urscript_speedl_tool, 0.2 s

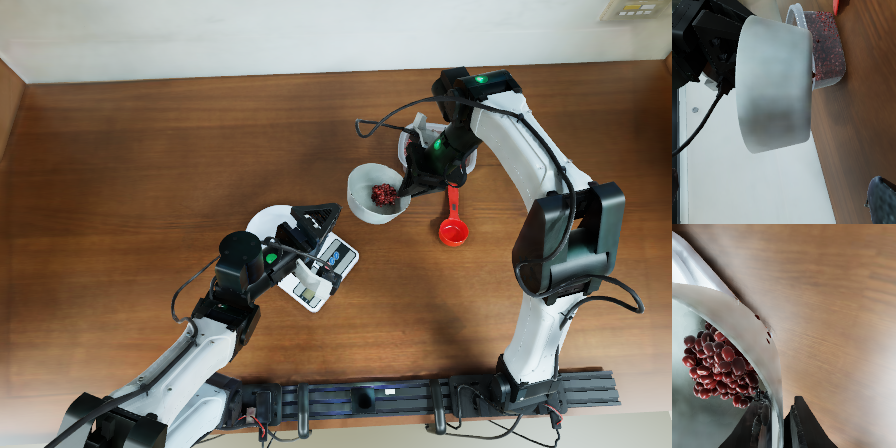R 128 720 371, -45 87 -19, 88 47 5, 4. L -19 693 296, 71 22 67, -21 97 -10, 95. Camera 864, 0 92 39, 100 0 0

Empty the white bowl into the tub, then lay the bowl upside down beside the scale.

speedl(in_tool([0.000, 0.000, 0.000, 0.00, 0.00, 0.00]), a=5) # right
rq_move(255) # right
speedl(in_tool([0.001, 0.001, -0.001, 0.00, 0.00, 0.00]), a=5) # left
rq_move(0) # left
